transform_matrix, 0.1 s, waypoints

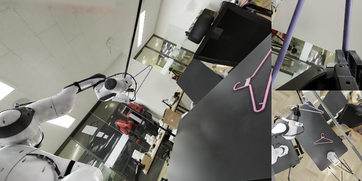R 632 193 603, 71 70 -8, -19 29 94, 6. Camera 24 -481 378, 68 71 19, 47 -23 -85
matrix: -0.679 -0.189 0.709 0.632 0.650 0.293 0.701 0.193 -0.341 0.937 -0.076 0.603; gripper: 0.006

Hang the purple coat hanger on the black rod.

matrix: -0.651 -0.269 0.709 0.634 0.660 0.260 0.705 0.197 -0.374 0.928 0.008 0.624; gripper: 0.000
